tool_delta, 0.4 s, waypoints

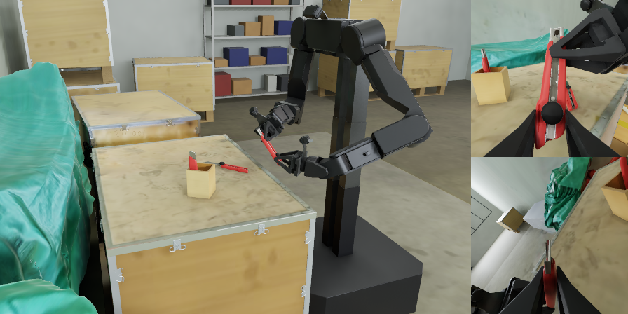R 108 461 1453, -26 20 -94, -69 65 33, 13. L 158 522 1417, -90 -8 43, 43 0 90, 31. Base. Camera 628, 0 34 94, 100 0 0

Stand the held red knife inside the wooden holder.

R500500500500500500487 L500500500500500500520 B500500500
